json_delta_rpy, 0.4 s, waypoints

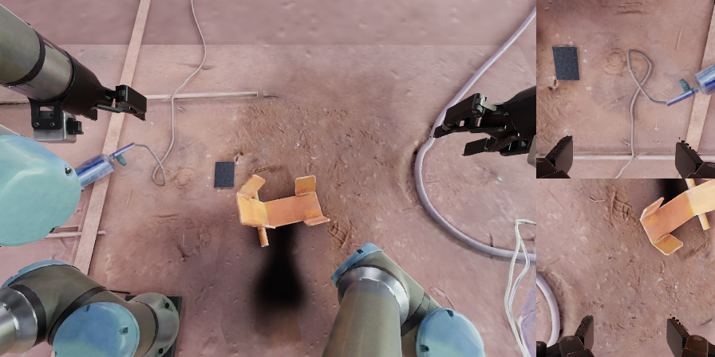R 335 -327 343, 26 22 -94, 30 91 30, 66. L 393 298 335, 33 2 -94, -3 100 1, 88. Camera 77 0 746, 40 1 -91, 1 -100 -1

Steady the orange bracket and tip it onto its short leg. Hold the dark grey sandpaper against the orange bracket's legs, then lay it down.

{"right": {"position": {"x": -43.3, "y": 47.0, "z": -109.2}, "rotation": {"roll": 21.6, "pitch": 20.2, "yaw": -14.5}, "grip": 0.51}, "left": {"position": {"x": 18.2, "y": -75.1, "z": -104.4}, "rotation": {"roll": -0.5, "pitch": 9.6, "yaw": 0.1}, "grip": 0.94}}
